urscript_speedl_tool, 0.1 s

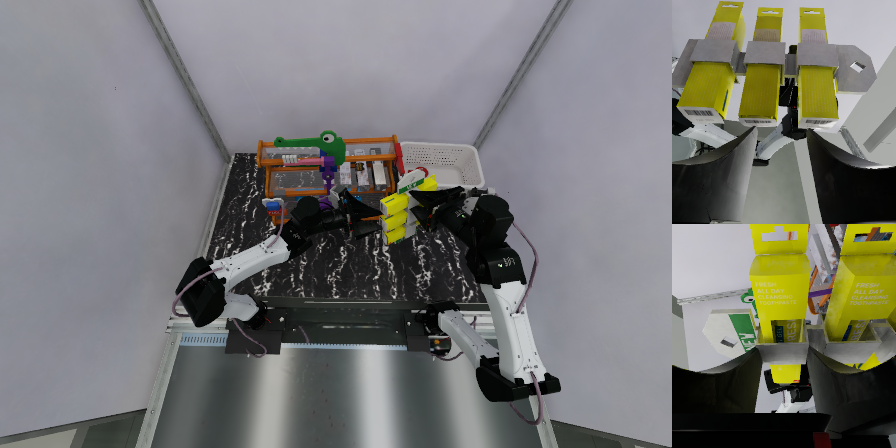R 198 569 390, -45 25 86, 12 97 -22, 47. L 104 615 359, 97 -4 23, -10 -96 24, 54. Camera 975, -1 87 49, 100 1 0

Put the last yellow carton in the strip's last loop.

speedl(in_tool([0.000, 0.000, 0.000, 0.00, 0.00, 0.00]), a=5) # right
rq_move(253) # right
speedl(in_tool([-0.016, 0.006, -0.022, -0.02, -0.02, 0.01]), a=5) # left
rq_move(89) # left
